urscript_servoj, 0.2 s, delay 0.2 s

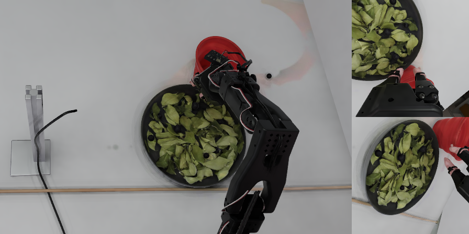R joints 4 7 3 29 39, 310 -18 113, 37 -2 -93, 77 57 29, 19. Camera -32 257 753, 38 -30 -87, -12 -95 27
servoj([0.0680, 0.1180, 0.0475, 0.5133, 0.6878])
rq_move(214)

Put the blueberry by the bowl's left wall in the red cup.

servoj([-0.1630, 0.2901, 0.1242, 0.5427, -0.0926])
rq_move(211)
